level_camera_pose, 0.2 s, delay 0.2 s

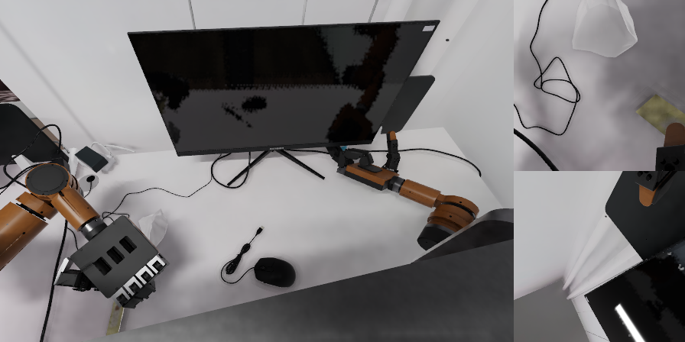R 371 576 554, 26 -62 74, 96 6 -28, 150, tips -95 -46 167, -183 -206 115, -159 -230 112, -37 -90 43, -19 -109 34. L -323 671 121, -31 95 6, 95 31 -6, 34, tips -96 78 145, -92 112 151, -68 126 145, -37 91 42, -19 109 35. Base. Head -12 55. Camera 705, 0 82 58, 100 0 0
R593644389526438574596506472150t500500500i500500500m500500500r500500500l500500500 L419668280469595506595531494034t500500500i500500500m500500500r500500500l500500500 B500500500 E500500

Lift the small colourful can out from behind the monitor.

R599644389526438574596506472150t500499500 L420667280469595506595531494050t500496504i488515503m488517504 E501500
